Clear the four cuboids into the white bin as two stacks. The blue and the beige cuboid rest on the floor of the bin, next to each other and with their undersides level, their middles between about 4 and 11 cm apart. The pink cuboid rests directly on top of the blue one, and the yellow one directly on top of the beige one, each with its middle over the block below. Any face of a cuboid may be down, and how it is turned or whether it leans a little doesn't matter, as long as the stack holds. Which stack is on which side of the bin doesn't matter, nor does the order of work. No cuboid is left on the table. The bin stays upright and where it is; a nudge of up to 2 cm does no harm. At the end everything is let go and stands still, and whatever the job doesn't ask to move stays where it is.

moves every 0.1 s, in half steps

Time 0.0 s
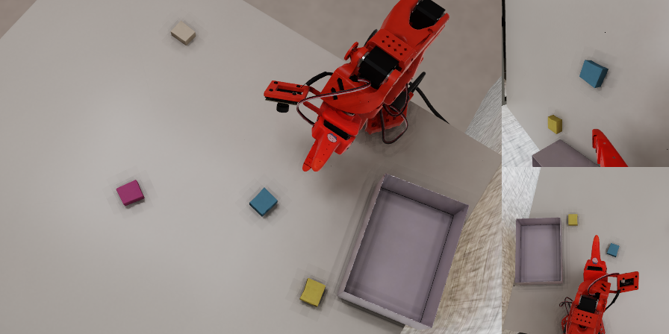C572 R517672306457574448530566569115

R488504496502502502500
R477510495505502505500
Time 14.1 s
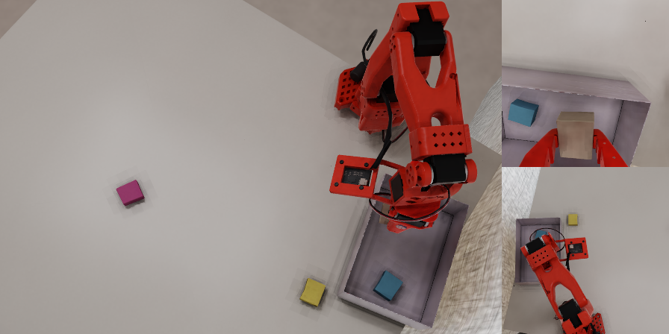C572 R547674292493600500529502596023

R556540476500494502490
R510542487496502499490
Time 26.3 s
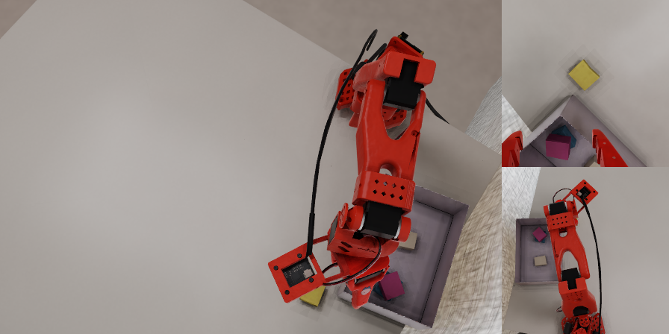C572 R527672274492599487472510596046

R470524496512578488500
R478536499511572492500
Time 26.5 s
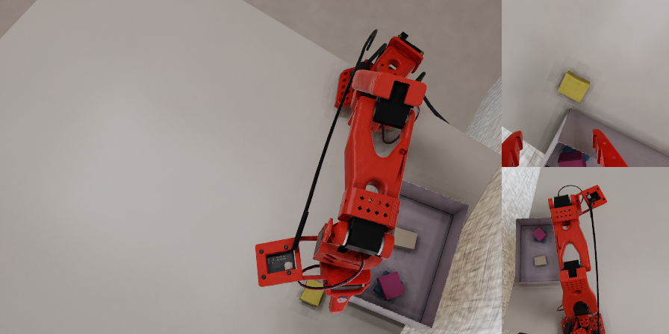C572 R524675273494600494502506600046

R484544500511568494500
R492540499508542497500
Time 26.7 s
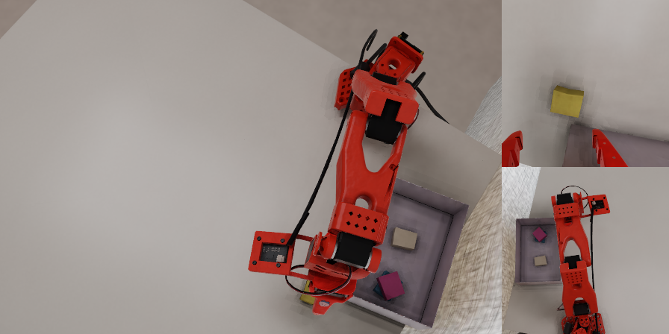C572 R523680274495600500524501597046

R498530498504516499500
R500516498
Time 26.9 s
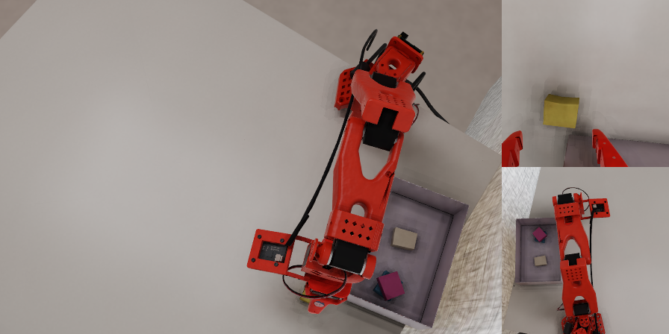C572 R523683274496600502529499596046

R501502496
R502498498
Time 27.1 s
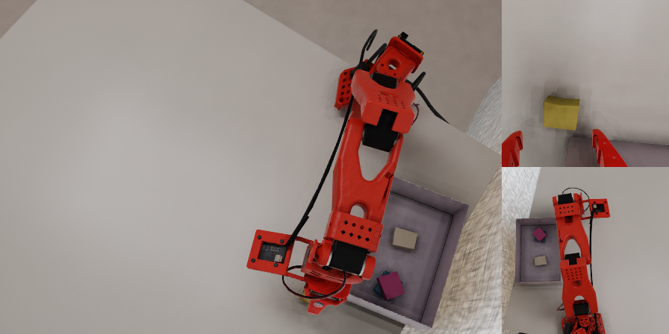C572 R522683274496600502529499596046

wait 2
R503512496
R501524494498500502500
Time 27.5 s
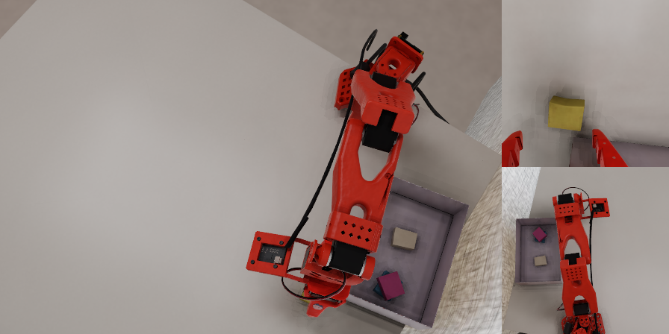C572 R522684273495600500530501595046

R502528500
R502526502
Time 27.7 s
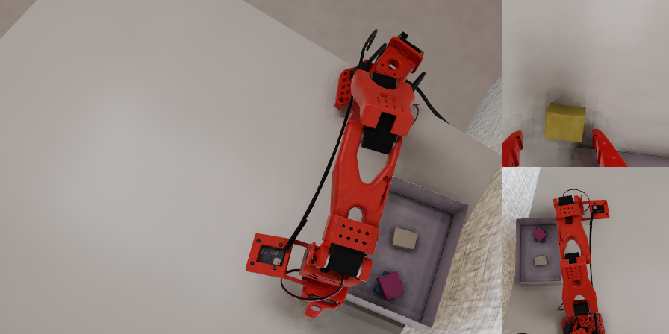C572 R522687273495600500530502595046

R502520500
R502514500
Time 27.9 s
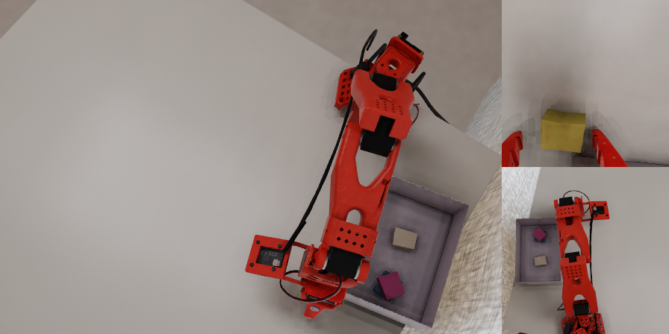C572 R522689272495600500530502595046

R502506500498500500471
R502504500500500500471
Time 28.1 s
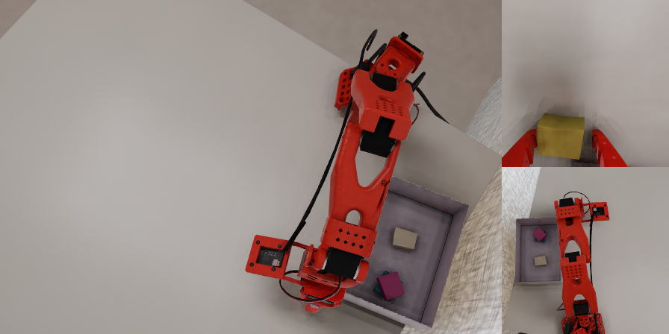C572 R522690273495600500531502595032

R502502500500498500480
R502498500500498500489
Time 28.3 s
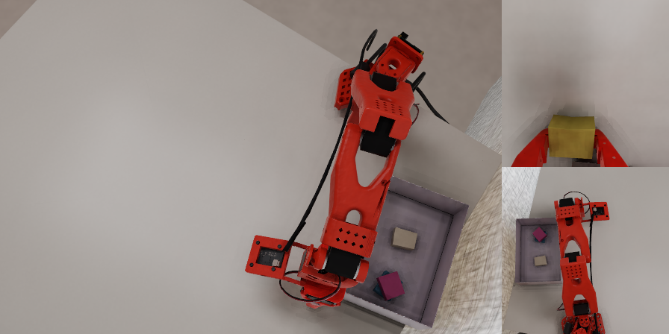C572 R522690273495600499531502595028

R502498500500498500489
R502500502502498500489
hold
R502480500
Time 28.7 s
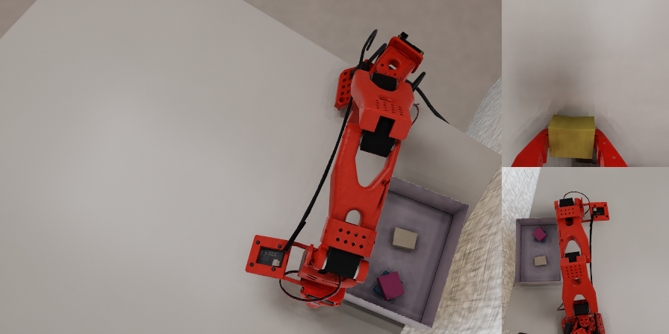C572 R522690273495600501531501595028

R502462500
R508432501498496502490
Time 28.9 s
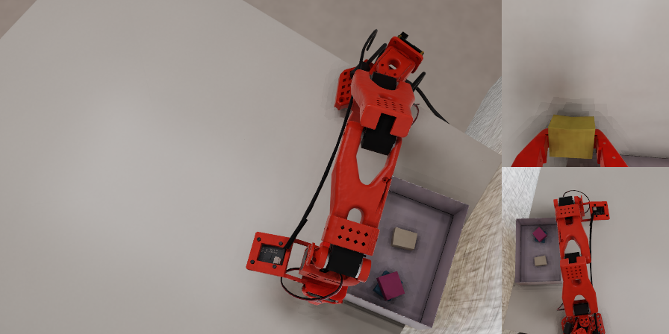C572 R522685274496600502531499595028

R514410502496492501490
R525418508493490503490
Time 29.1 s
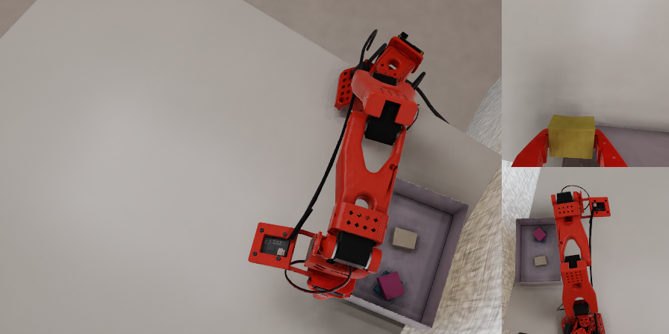C572 R523676274495600499530502595028

R538434514492488503490
R553460526498486502490
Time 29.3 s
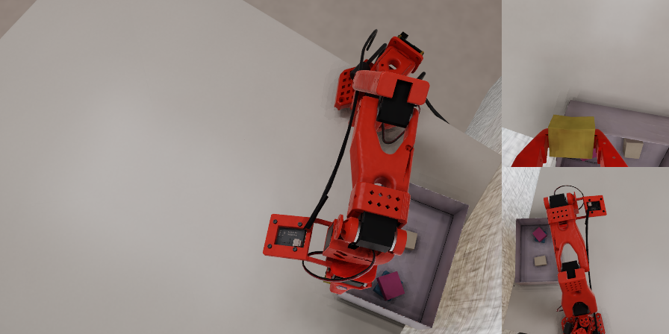C572 R528669276494600496524505597028

R560476531502488500490
R577496539506486501490
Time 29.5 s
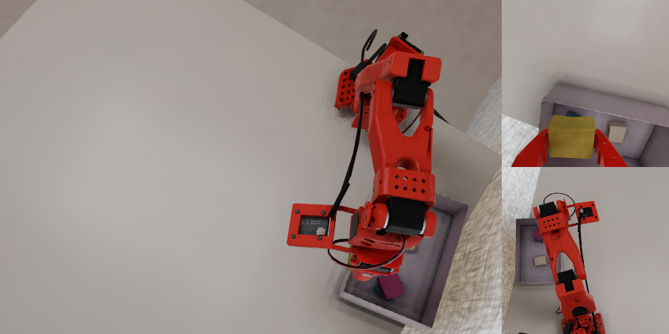C572 R535668280494600497520504598028

R586510547508484501490
R588526547506482503490
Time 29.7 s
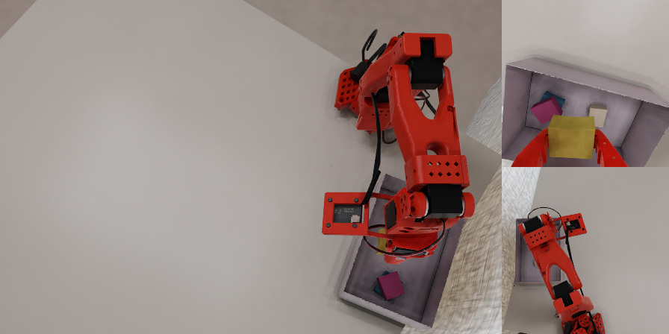C572 R544669285494600500514501599028

R585534541502480502490
R545540525502490502490
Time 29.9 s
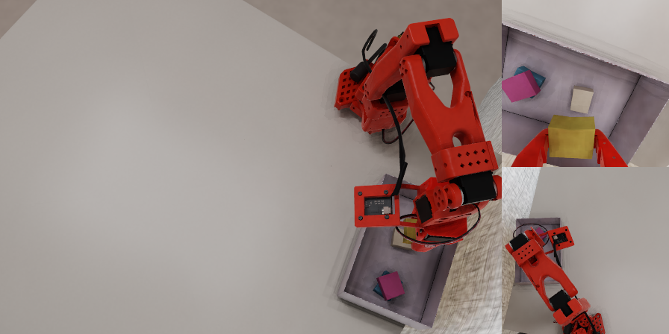C572 R552673288493600500508501600028

R505540507498502500490
R495522503
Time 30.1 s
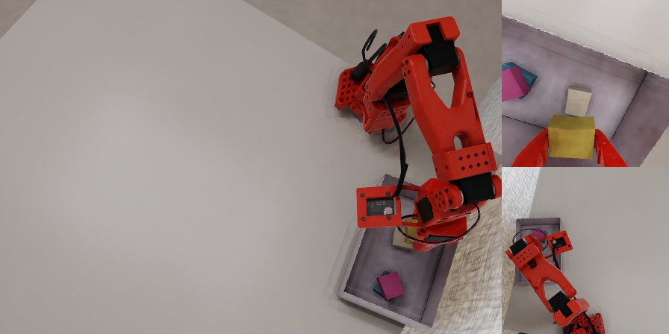C572 R553677289493600500508501600028

R498506502
hold
